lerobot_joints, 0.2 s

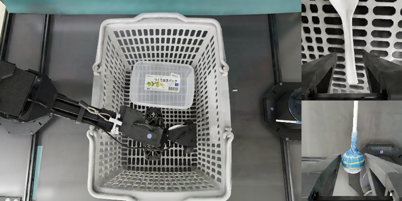R joints 49 -47 27 -13 97 46, -84 -338 297, -2 32 -95, 100 0 -2, 24. L joints -15 32 -6 8 69 -18, -87 15 31, 14 4 -99, -99 -1 -14, 32. Camera -161 -7 795, 24 4 -97, 3 -100 -3
{"right_j1.pos": 49.2, "right_j2.pos": -46.8, "right_j3.pos": 26.5, "right_j4.pos": -13.1, "right_j5.pos": 96.8, "right_j6.pos": 46.1, "right_grip.pos": 37, "left_j1.pos": -14.6, "left_j2.pos": 31.6, "left_j3.pos": -5.7, "left_j4.pos": 7.9, "left_j5.pos": 68.7, "left_j6.pos": -18.1, "left_grip.pos": 48}

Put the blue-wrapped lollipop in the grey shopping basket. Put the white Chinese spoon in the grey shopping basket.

{"right_j1.pos": 49.2, "right_j2.pos": -44.0, "right_j3.pos": 26.1, "right_j4.pos": -12.8, "right_j5.pos": 96.3, "right_j6.pos": 46.3, "right_grip.pos": 0, "left_j1.pos": -14.5, "left_j2.pos": 25.6, "left_j3.pos": -6.1, "left_j4.pos": 7.3, "left_j5.pos": 71.3, "left_j6.pos": -17.5, "left_grip.pos": 49}
